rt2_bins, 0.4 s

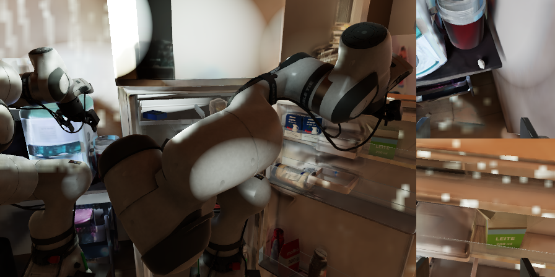R 90 -641 634, 66 -45 -60, -54 -84 4, 89. L 352 303 518, 50 -1 -87, 0 -100 2, 89. Camera -643 -238 812, 95 4 -30, 5 -100 0

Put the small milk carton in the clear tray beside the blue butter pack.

0 128 128 128 128 128 128 1 128 128 128 128 128 128 1
